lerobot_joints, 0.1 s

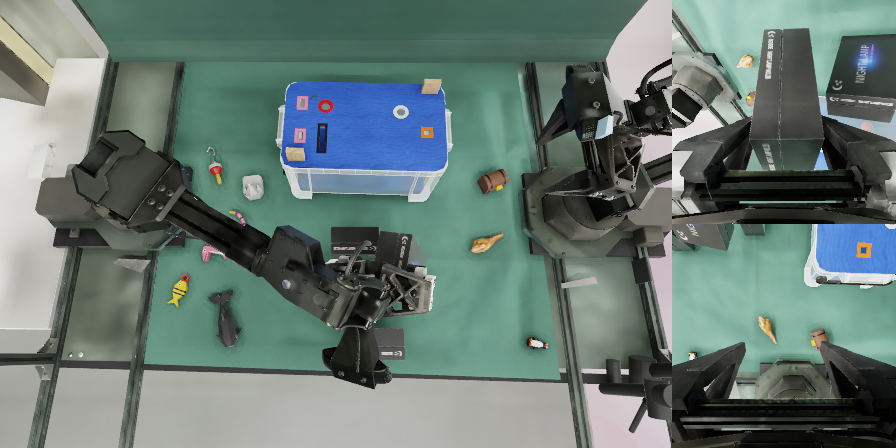R joints 16 -46 25 -6 85 13, -28 -273 309, -1 43 -90, 100 2 0, 74. L joints -30 32 -38 27 84 70, -185 -52 232, 30 -39 -87, 21 92 -34, 50. Camera -302 24 873, 30 2 -95, 2 -100 -1
{"right_j1.pos": 15.7, "right_j2.pos": -45.8, "right_j3.pos": 25.1, "right_j4.pos": -5.7, "right_j5.pos": 85.4, "right_j6.pos": 13.0, "right_grip.pos": 99, "left_j1.pos": -30.1, "left_j2.pos": 31.7, "left_j3.pos": -37.8, "left_j4.pos": 27.0, "left_j5.pos": 84.3, "left_j6.pos": 70.4, "left_grip.pos": 67}

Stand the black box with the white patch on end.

{"right_j1.pos": 15.7, "right_j2.pos": -45.8, "right_j3.pos": 25.1, "right_j4.pos": -5.7, "right_j5.pos": 85.4, "right_j6.pos": 13.0, "right_grip.pos": 100, "left_j1.pos": -31.5, "left_j2.pos": 33.5, "left_j3.pos": -40.2, "left_j4.pos": 24.0, "left_j5.pos": 89.3, "left_j6.pos": 68.1, "left_grip.pos": 10}
